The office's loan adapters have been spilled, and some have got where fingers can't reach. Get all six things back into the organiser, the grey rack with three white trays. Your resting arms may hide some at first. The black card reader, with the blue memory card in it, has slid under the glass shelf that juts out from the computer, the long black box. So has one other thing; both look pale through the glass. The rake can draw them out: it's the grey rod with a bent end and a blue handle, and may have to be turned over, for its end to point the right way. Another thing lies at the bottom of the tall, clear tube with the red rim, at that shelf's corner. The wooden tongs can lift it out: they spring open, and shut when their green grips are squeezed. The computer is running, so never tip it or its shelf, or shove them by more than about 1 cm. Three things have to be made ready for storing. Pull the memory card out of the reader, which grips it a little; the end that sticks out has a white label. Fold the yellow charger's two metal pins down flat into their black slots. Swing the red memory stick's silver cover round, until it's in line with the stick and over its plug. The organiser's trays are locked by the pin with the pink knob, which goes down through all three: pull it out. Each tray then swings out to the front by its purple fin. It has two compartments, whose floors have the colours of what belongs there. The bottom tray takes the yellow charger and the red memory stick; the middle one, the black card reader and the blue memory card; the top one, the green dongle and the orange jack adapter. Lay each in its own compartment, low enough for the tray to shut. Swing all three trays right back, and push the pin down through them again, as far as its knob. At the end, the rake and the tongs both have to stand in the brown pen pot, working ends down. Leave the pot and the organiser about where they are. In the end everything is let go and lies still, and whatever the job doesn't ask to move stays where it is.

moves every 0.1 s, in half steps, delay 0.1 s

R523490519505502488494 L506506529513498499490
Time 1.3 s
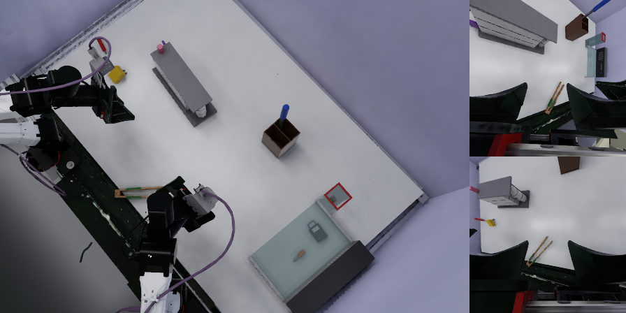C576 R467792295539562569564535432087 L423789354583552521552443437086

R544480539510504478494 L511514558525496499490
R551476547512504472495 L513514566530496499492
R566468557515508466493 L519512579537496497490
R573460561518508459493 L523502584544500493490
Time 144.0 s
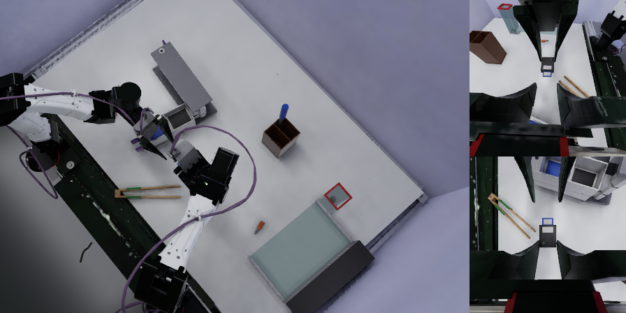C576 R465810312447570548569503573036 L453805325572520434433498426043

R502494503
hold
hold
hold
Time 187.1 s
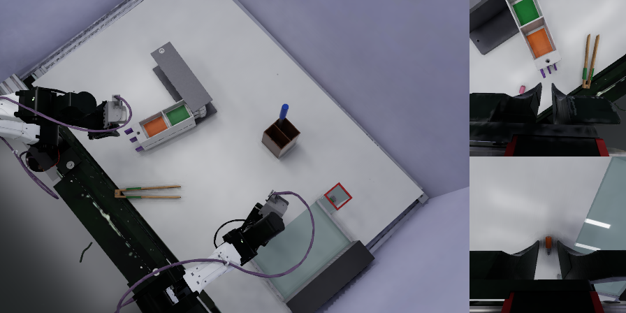C576 R518836279532582548583500444038 L414804342568573503510495401020

L519462524511490484500
L520460526511490484500
L520462526511490484500
L520462526511490484500
L520462526511490484500
L520462526511490484500
L520462526511490484500
L519464524510490485500
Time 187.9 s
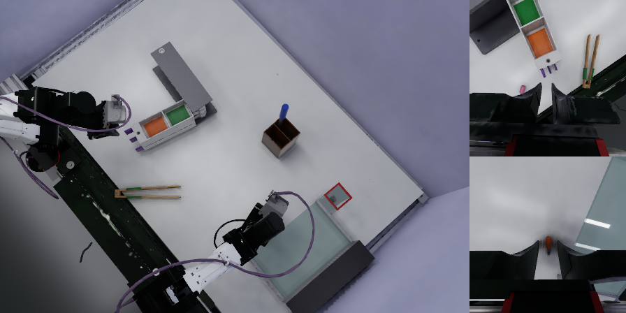C576 R518836279532582548583500444038 L414804342568573504510496401020

L517470518509492488500
L514480512505494493500
L510490508504496495500
L509492507
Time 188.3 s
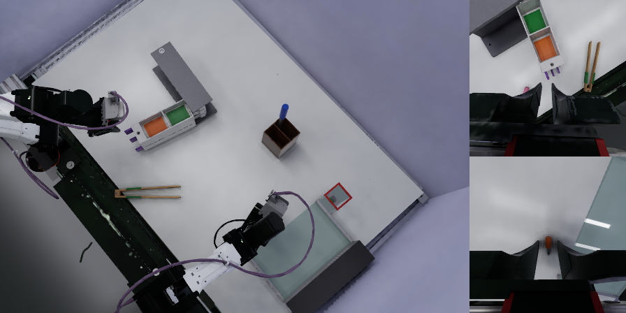C576 R518836279532582548583500444038 L415800344571570508513499401020

L509494504
L509494504
L509494504
L508494502
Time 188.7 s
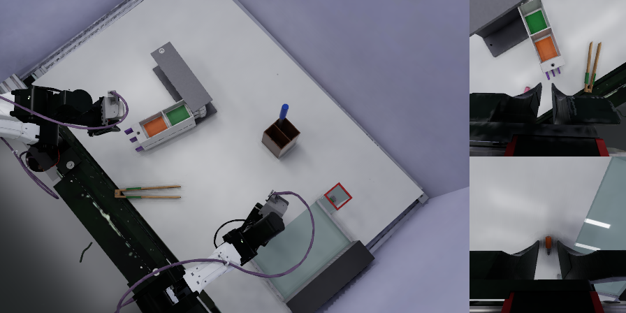C576 R518836279532582548583500444038 L415800344571570509514499401020

L508494502
L508494502
L508494502
L508494502
L508494502
L508496502
L505498501
hold
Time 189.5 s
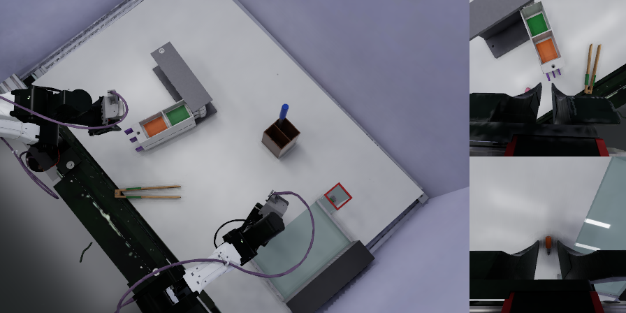C576 R518836279532582548583500444038 L416799345572569510514500401020

hold
hold
R500500500500500500463 L484500523500496500493
R500500500500500500463 L467498550500490500493
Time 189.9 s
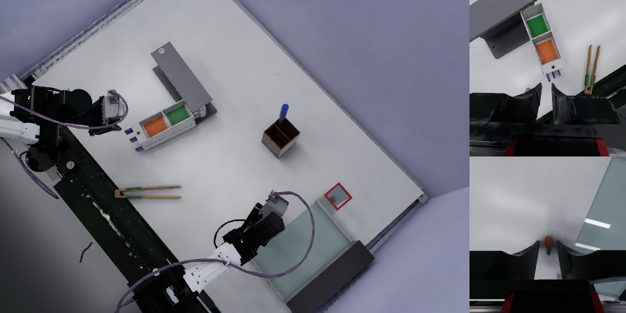C576 R518836279532582548583500444031 L416799345572568510514500401019

R500500500500500500476 L459498557499490498495
R500500500500500500489 L448502561500490500494
R500500500500500500489 L443510552500496504494
R500500500500500500489 L445520541498500508500
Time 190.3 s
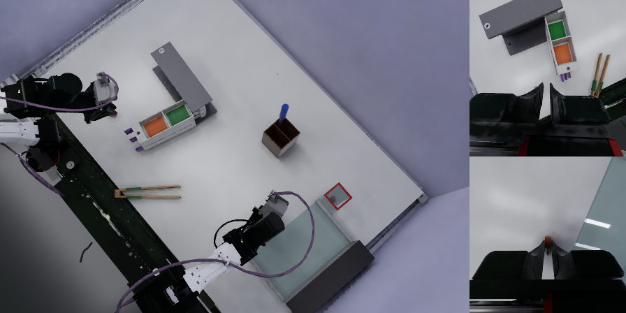C576 R518836279532582548583500444012 L412795356574564521527500404010

L444524542498500508493
L443524541495502507494
L449522535495502507500
L453522527494506506500
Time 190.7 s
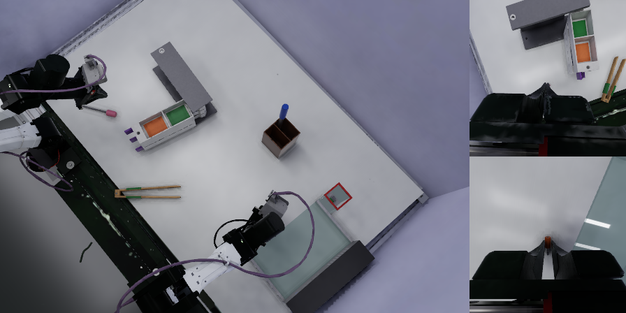C576 R518836279532582548583500444012 L404795368571564530538501407000

L463518517495510503500
R496470505 L474516506494512501500
R490442511 L480514502494512501500
R486414515 L490512492494516501500
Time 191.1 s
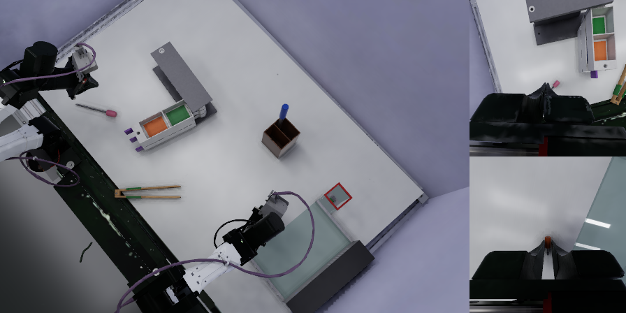C576 R517836278531583547583501444013 L397795375570563534542503409000

R479392528 L493512488494514501500
R472382544506500494490 L495510487494512501500
R462388546 L496506486494510501500
R469420530 L496508486493510500500
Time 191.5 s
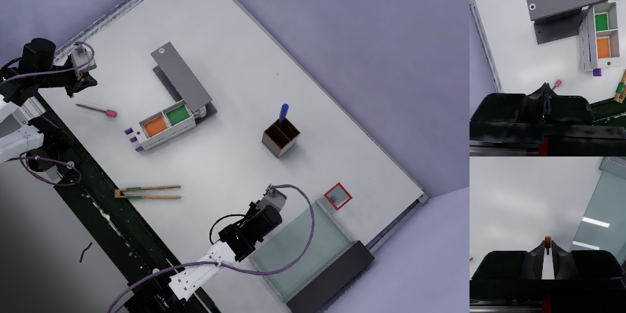C576 R514825282531583547583500445013 L396796376570564532540502408000

R470422527 L496506486493508500500
R466418529502506499490 L495506487493508500500
R460400539 L496506486493508500500
R472412535507504496490 L496506486493508500500
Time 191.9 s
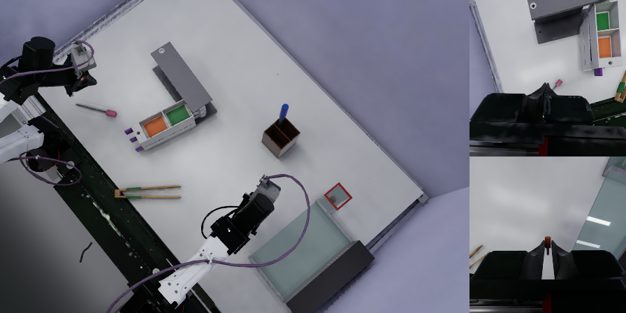C576 R509817286529584546583501445013 L396796377570564532540502409000

R470412532507506496490 L498506485493508500500
R466416529503506498490 L499506482493508500500
R455404538502504496490 L499506482493508500500
R445404553507502496490 L499508482493508500500
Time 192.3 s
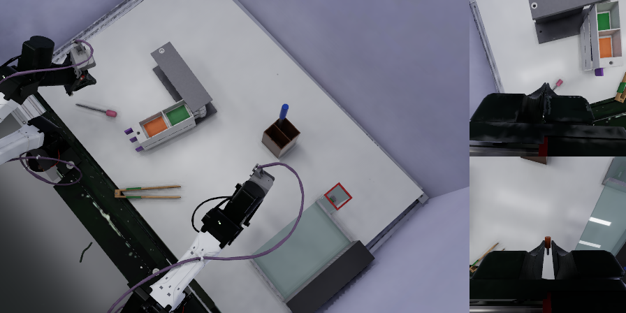C576 R504808291529584546583501444013 L395796378570564532540502409000

R443418552505506497490 L501506481493508500500
R439434550502508499490 L499508482493508500500
R436450554500508500490 L499508482493508500500
R437462555500510500490 L499508482493508500500
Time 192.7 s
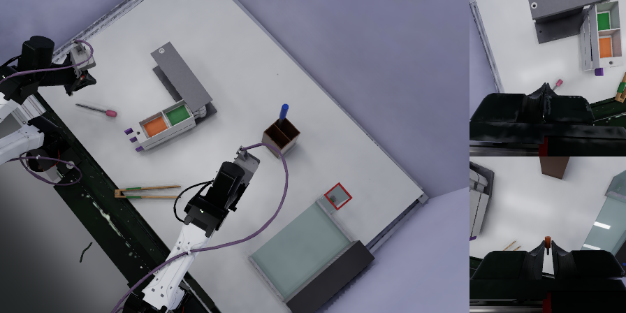C576 R493797301529583548584502446013 L395796377570564532540502409000

R436470556502510499490 L499506482493508500500
R435474559502510499490 L499508482493508500500
R437472562505510497490 L500506484493508500500
R439472566505512497490 L501506486496506500500
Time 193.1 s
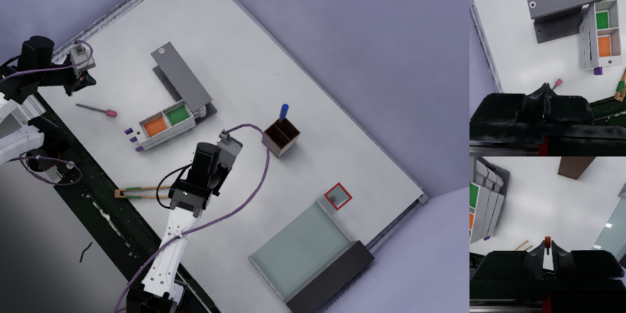C576 R483796309528584546584501446013 L395797377570564531539501408000

R439472566507512496490 L500506488496506500500
R439472566507512496490 L500504488496504500500
R438474564507510496490 L500504488496504500500
R438476564507510496490 L500504488496504500500
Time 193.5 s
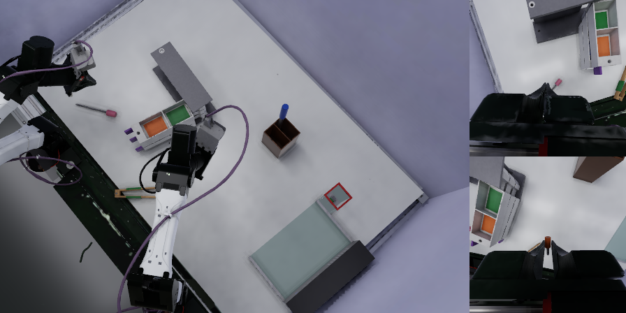C576 R472796319529584546584501445013 L395797377570564531539501408000

R438478564505510497490 L500504488496504500500
R438480564504510495490 L500504488496504500500
R437484562504508495490 L500504488496504500500
R436490561506508494490 L501502490
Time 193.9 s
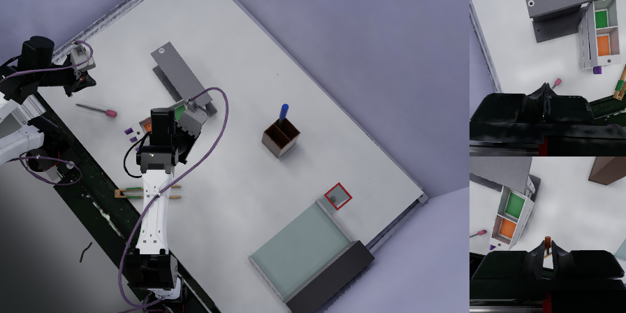C576 R462797330529584546583501445013 L395797376570565530539501408000

R437492558505508497490 L501502495
R437498558507508496490 L502500496
R439500559507508496490
R444502554506508494490
